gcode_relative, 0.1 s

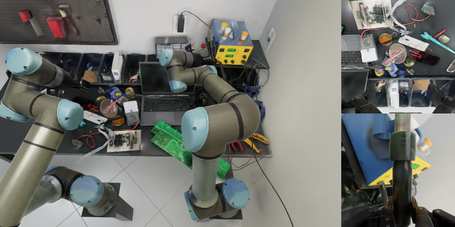R 643 -255 337, 40 -82 -40, -43 -55 71, 28. L 370 369 418, 47 1 -88, 0 100 1, 87. Camera -164 -29 1046, 55 0 -84, 1 -100 1

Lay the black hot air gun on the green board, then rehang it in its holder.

T1 G91 G1 X14.3 Y-0.6 Z9.4 A-0.3 B0.0 C-0.8 S0.0
